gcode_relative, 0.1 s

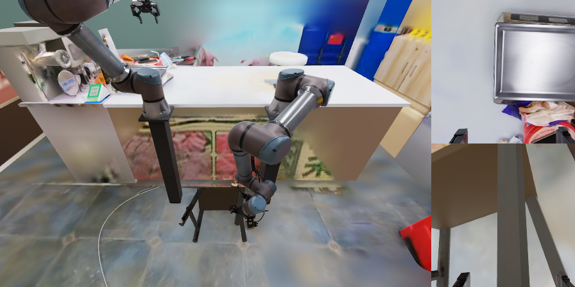R -290 -121 -534, 37 22 -90, -20 -93 -31, 87. L 372 413 411, 44 1 -90, -1 100 0, 88. Camera -962 -5 534, 79 2 -61, 2 -100 -1

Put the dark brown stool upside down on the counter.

T1 G91 G1 X0.7 Y0.0 Z-1.3 A0.0 B0.0 C0.0 S87.6
